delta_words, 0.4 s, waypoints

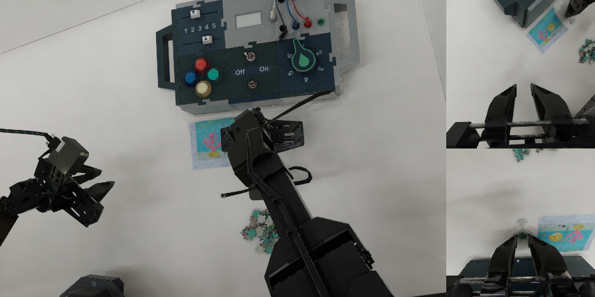R -157 843 81, -3 100 1, -100 -3 -6, 20. L -465 722 0, 23 94 24, 78 -3 -63, 30. Camera 859, -29 95 7, 96 29 0

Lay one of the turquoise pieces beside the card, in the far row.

R down 5 near 1 tipaway 0 open 12 L right 0 tipaway 0
